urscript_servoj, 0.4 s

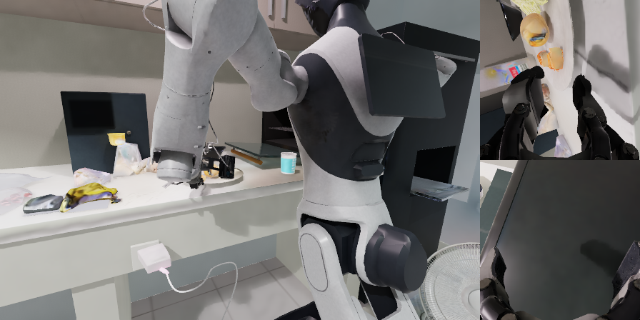R joints -84 17 128 -107 21 14 64, 459 -348 407, 79 20 -58, 25 -97 0, 120. L joints 17 43 36 -127 127 31 21, 200 378 56, 78 -45 -44, -38 22 -90, 30. Camera -527 583 279, 88 -42 -22, -43 -90 0
servoj([-1.4707, 0.2957, 2.2340, -1.8702, 0.3693, 0.2454, 1.1091]) # right
rq_move(0) # right
servoj([0.2924, 0.7460, 0.6238, -2.2156, 2.2140, 0.5342, 0.3695]) # left
rq_move(192) # left

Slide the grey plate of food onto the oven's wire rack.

servoj([0.2800, 0.7264, 0.6487, -2.1971, 2.2258, 0.5469, 0.3560]) # left
rq_move(193) # left
